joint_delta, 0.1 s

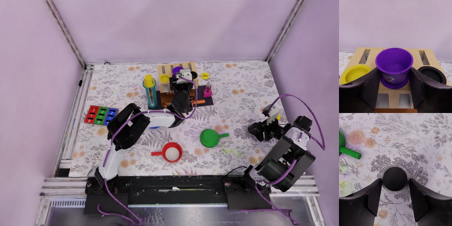R joints -45 74 36 -34 -56 -69, 245 -379 89, 70 46 -54, 55 -84 0, 49. L joints -51 123 75 63 -57 12, 453 -14 232, 98 13 15, 13 -99 3, 46. Camera -180 15 967, 50 2 -86, 0 -100 -2

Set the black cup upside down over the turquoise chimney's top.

R498504507493497497487 L500500500500500500490
